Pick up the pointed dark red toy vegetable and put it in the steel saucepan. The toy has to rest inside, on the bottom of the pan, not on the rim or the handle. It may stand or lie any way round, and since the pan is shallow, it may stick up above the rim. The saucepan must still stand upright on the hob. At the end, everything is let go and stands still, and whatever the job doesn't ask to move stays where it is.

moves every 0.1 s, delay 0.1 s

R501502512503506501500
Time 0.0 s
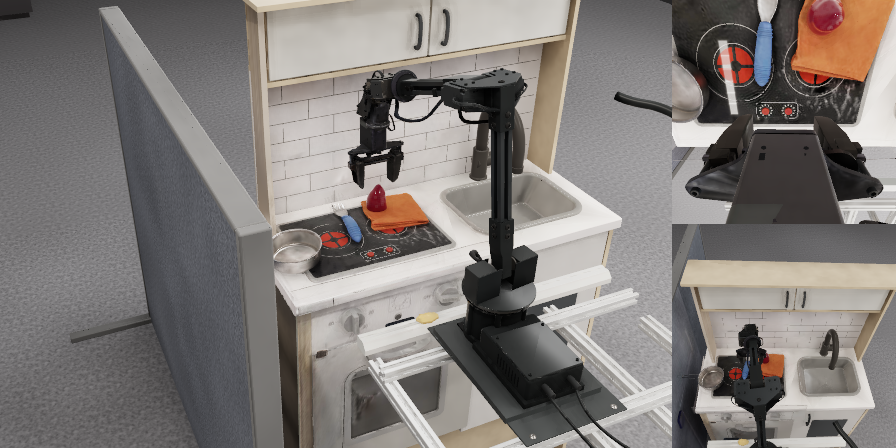C531 R522660548502600495409500459056

R500504521507511501500
R502508538510517502500
R505514550511519502500
R506521546511519501500
R506525537509518501500
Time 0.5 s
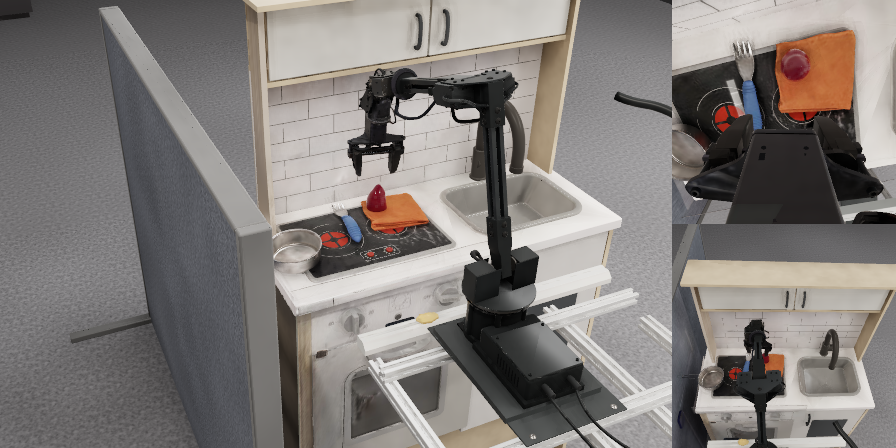C531 R523664566499599512401500489056

R502522520507514501500
R500518509507511501500
R498510502504505500500
R499505498
R498503498
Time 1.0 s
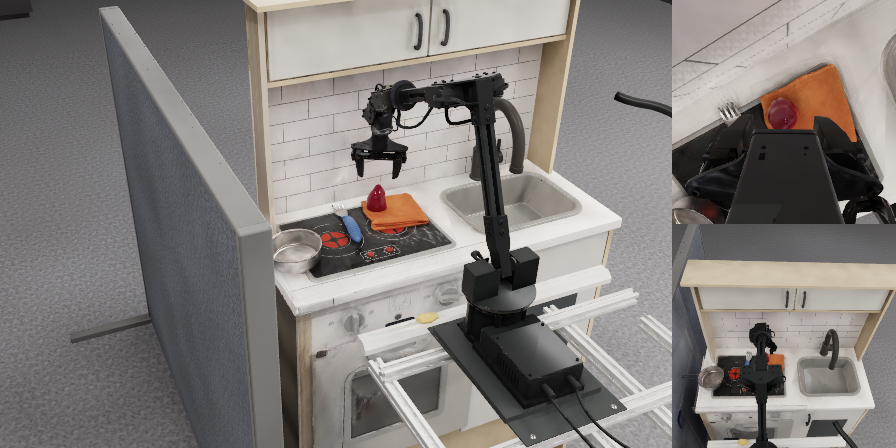C531 R524669573500598521400499507056

R497502498
R497502498
R497502498
R498502498
R499501499
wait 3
R499511498
R498522496
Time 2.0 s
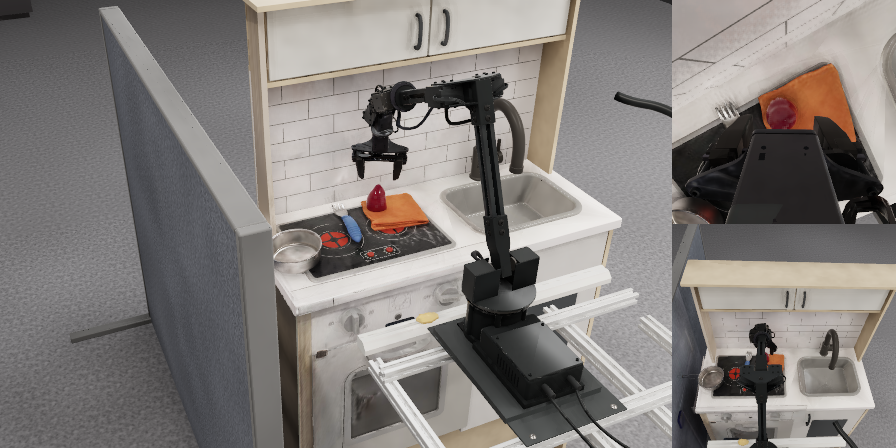C531 R524670573500598522400499507056

R499527496
R499526498
R499520498
R499515497
R499508498500499500493
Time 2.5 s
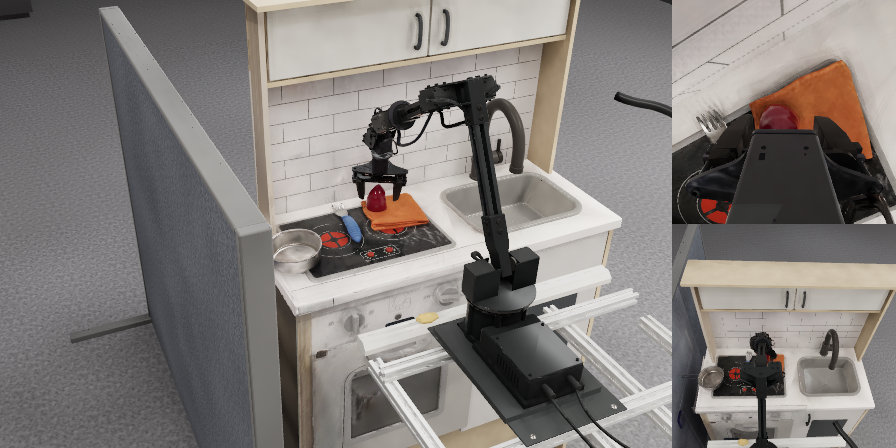C531 R525682573501598522400499508056

R498503499500499500493
R498500499500500500486
R498499499500500500486
R498499499500499500486
R498500499500499500486
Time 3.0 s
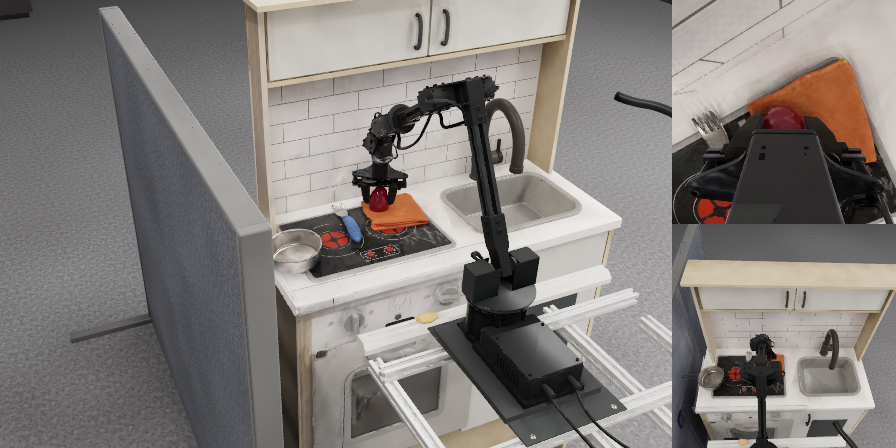C531 R525683573501598522400499508037

R499500500500499500486
R499499500500500500493
R500500499500500500493
R497487497500500500493
R494473494
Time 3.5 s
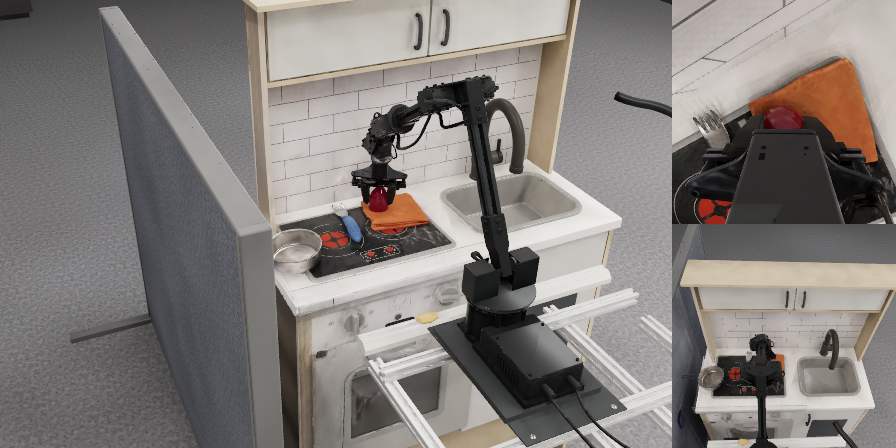C531 R525683572501598521400499508036

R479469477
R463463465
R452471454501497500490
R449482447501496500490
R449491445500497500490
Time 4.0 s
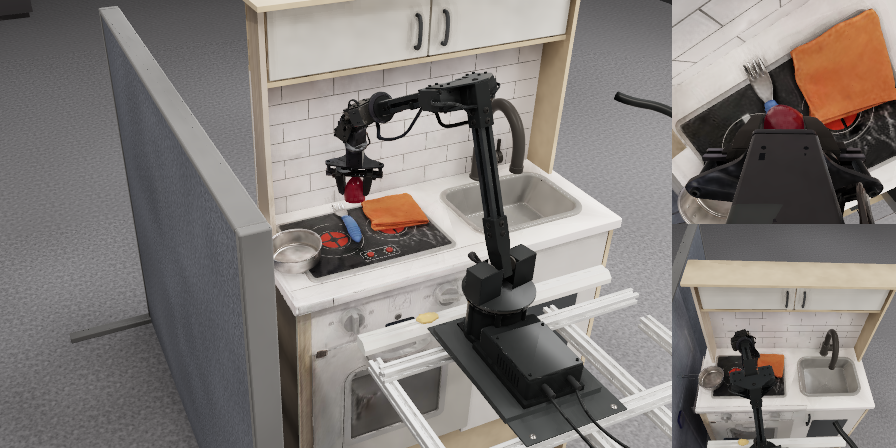C531 R508670555502598521400500510029

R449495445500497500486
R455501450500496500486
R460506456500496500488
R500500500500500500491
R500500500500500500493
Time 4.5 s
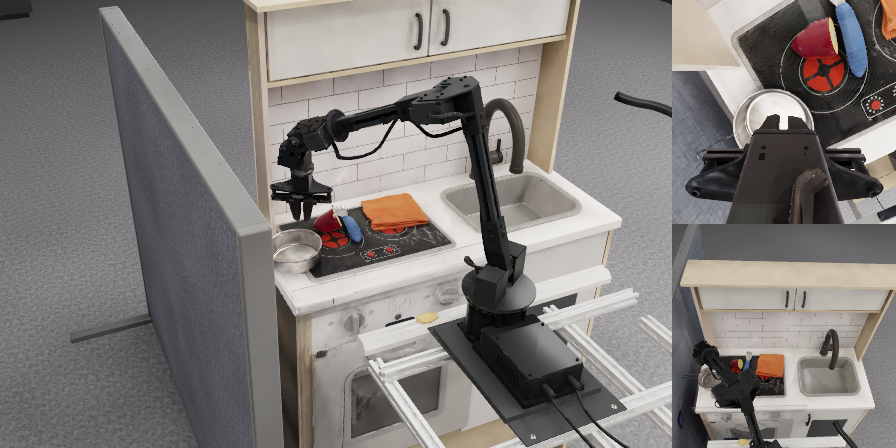C531 R489670534500598521400499504004

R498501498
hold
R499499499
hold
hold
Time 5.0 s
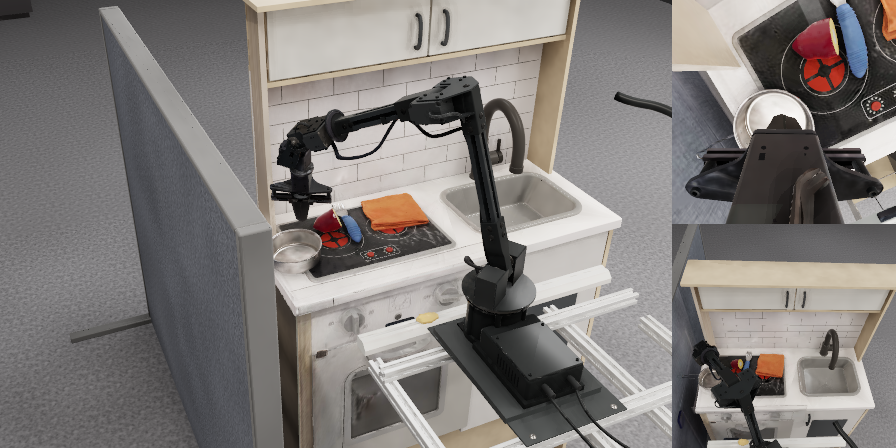C531 R491670536501598521400499508000

R502499504499511501540
R505499509498522502540
R510500516496529503540
R512500521496533504524
R518501529495538504510
R520502531494540504500
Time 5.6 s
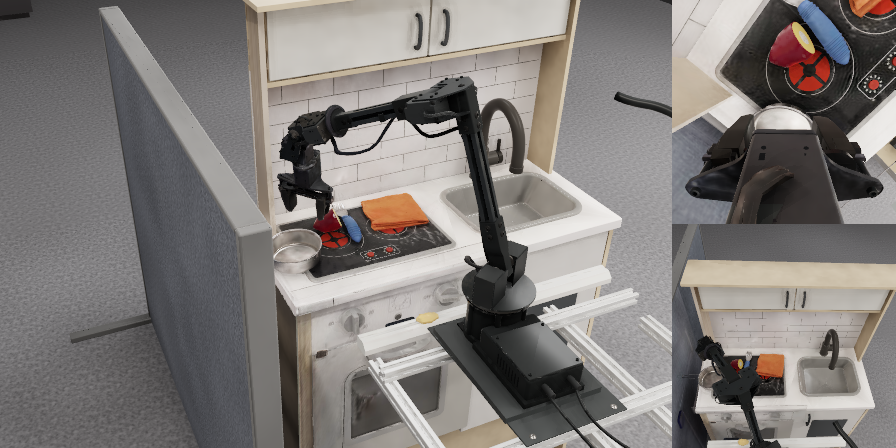C531 R494670542505599515417496555056

R519502529495538504500
R517503526496536504500
R514504521496532504500
R512504518496529503500
R508504512496526503500
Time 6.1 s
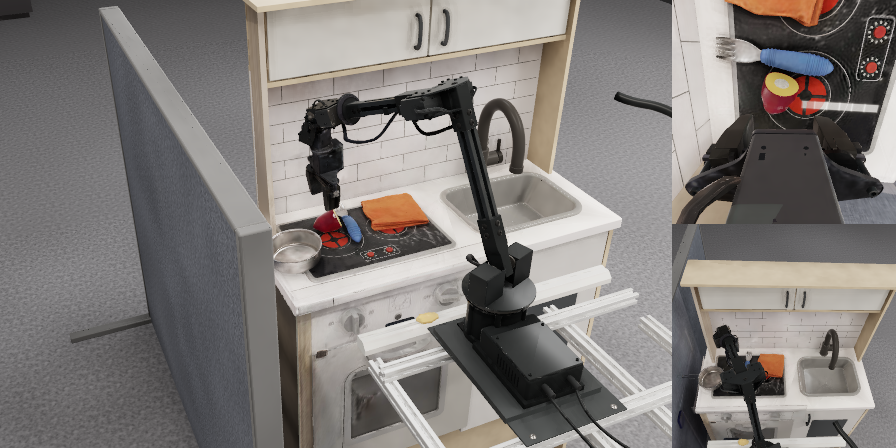C531 R500671552504600506459496591056

R506505508497523503500
R504503504498513502500
R503501503499504501500
R502500503
R501500502
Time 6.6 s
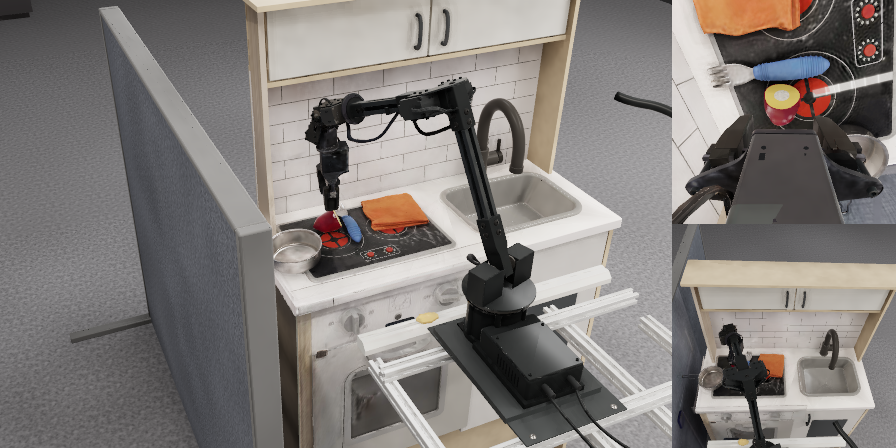C531 R501673554503600502482498598056

R501499502
R502499502
R501499502
hold
hold
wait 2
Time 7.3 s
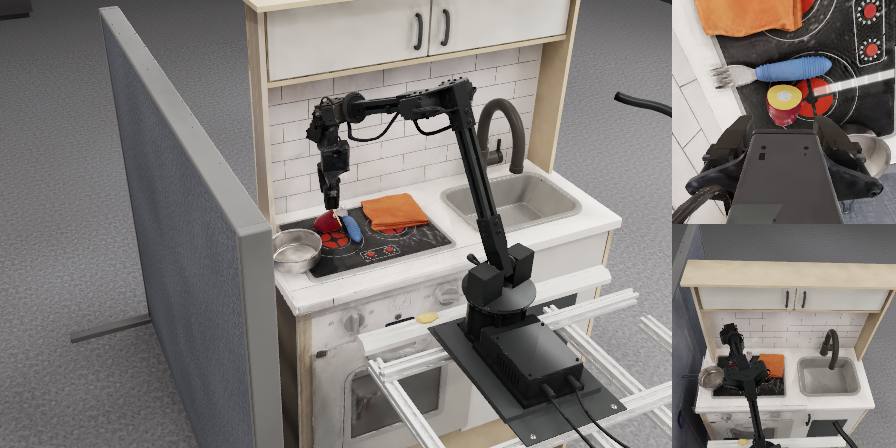C531 R502672555502600502483498599056

R502508499
R502516498
R501521499
R502526498
R501523498
R501519499
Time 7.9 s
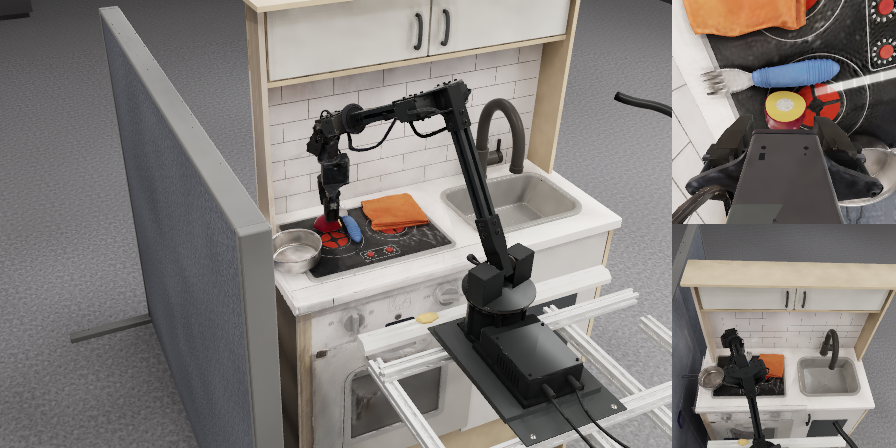C531 R502681555502600502483498599056

R501514499
R501512499
R501507499499500500493
R501503499499500500493
R501502499500499499486
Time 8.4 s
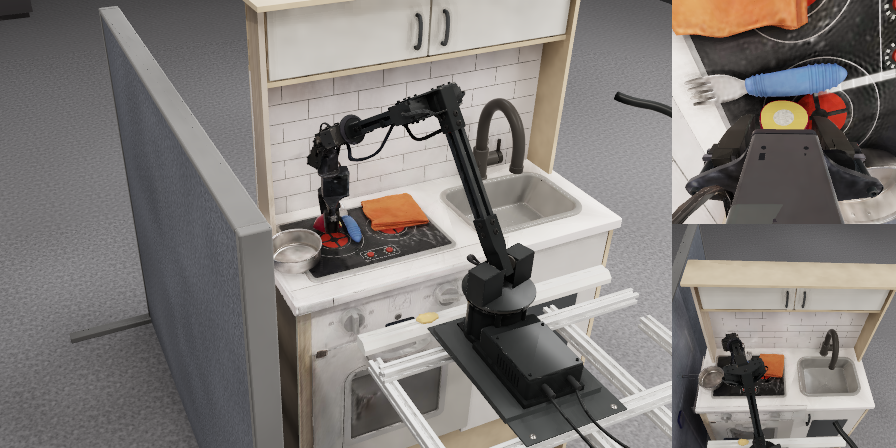C531 R502685555502600502484499599049

R501501499500499500486
R500501499500499500486
R500501500500500499486
R501501499500499500486
R501500500500499500493
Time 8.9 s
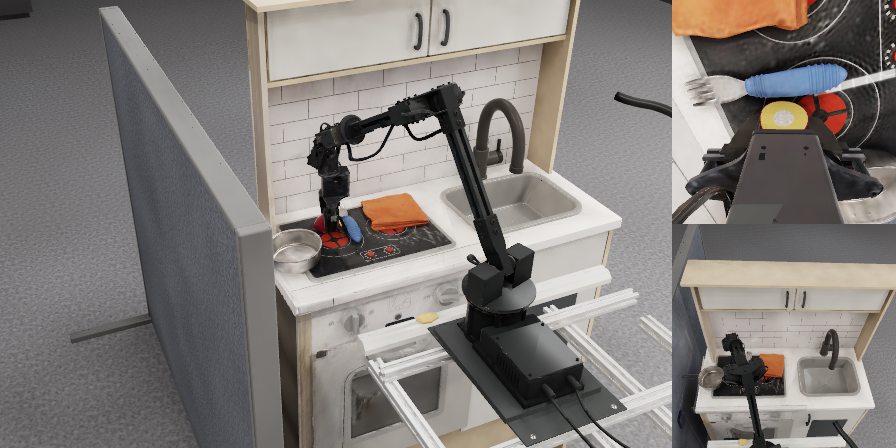C531 R502685555502600502484499599039

R500501500500500500493
R500489499500500500493
R500478498
R492468488
R483462479
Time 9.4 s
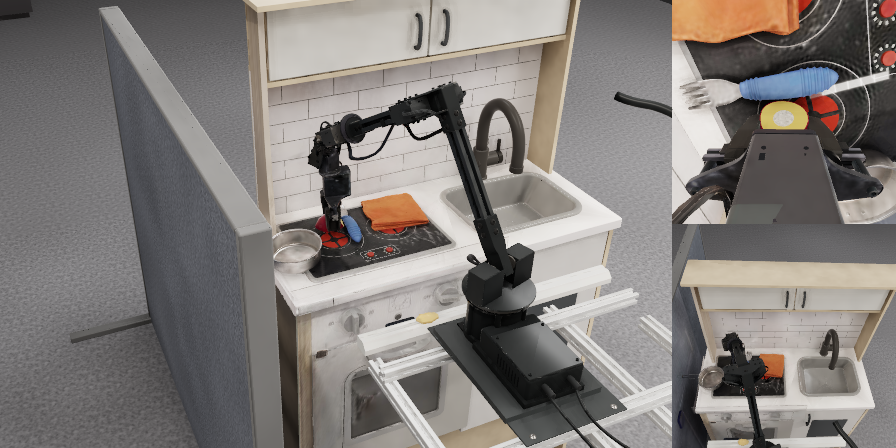C531 R503683553504600499485502599039

R475467467
R465477455502498501490
R466488455501497501490
R472497459500496501490
R482504472
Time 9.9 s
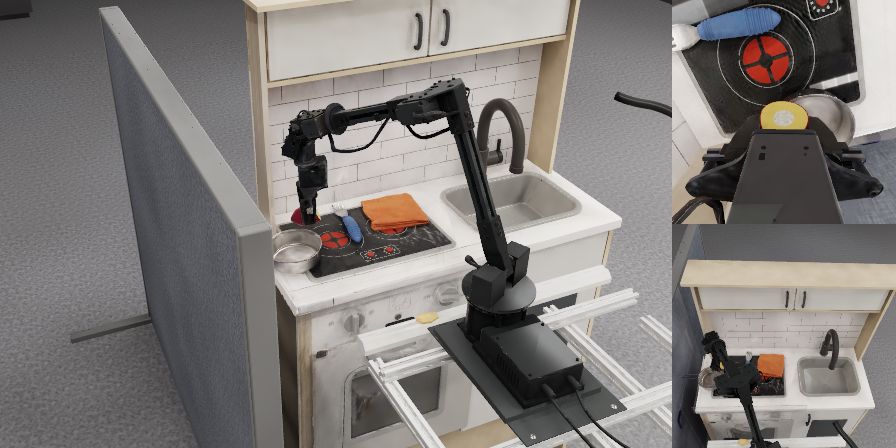C531 R492673538503600501487499599039

R488506482
R493503490
R496500495
R496499497
R496499498
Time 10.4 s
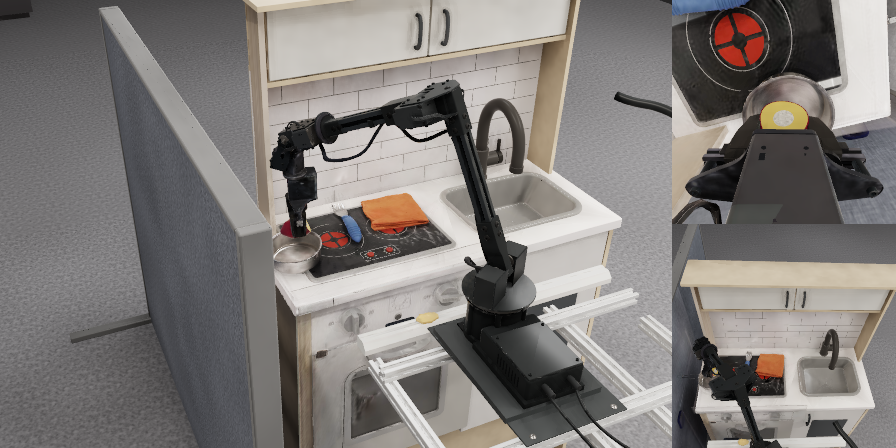C531 R488674533503600501485500599039

R497498497
R497498497
R497499498
R498499499
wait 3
R500510499
R500521498
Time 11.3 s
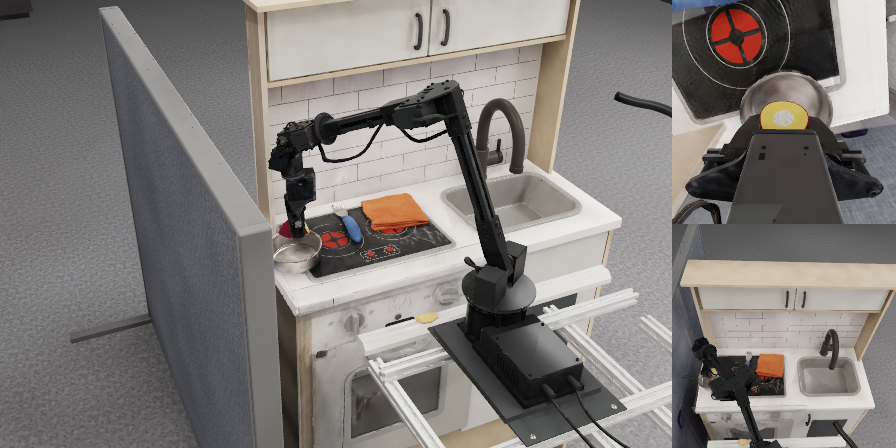C531 R487674532501600502485498599039

R501525498
R502527498
R502521499
R502516499
R501509499500500499514
